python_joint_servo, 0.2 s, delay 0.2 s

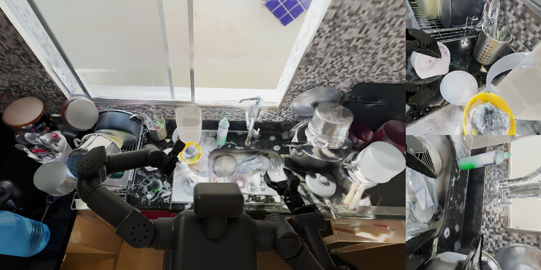R joints 47 -38 -22 -129 -41 11 3, 402 -353 245, 92 20 -35, 21 -98 -1, 95. L joints -101 58 -114 -125 124 41 78, 442 265 261, 55 30 -78, -32 -79 -53, 37. Camera -119 48 1413, 53 -1 -85, 2 -100 2
right.servo_j([0.821, -0.671, -0.386, -2.245, -0.720, 0.191, 0.059])
right.gripper.move(0.095)
left.servo_j([-1.765, 1.019, -1.990, -2.183, 2.167, 0.722, 1.353])
left.gripper.move(0.037)

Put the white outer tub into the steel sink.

right.gripper.move(0.094)
left.servo_j([-1.786, 1.030, -2.013, -2.133, 2.202, 0.751, 1.422])
left.gripper.move(0.038)
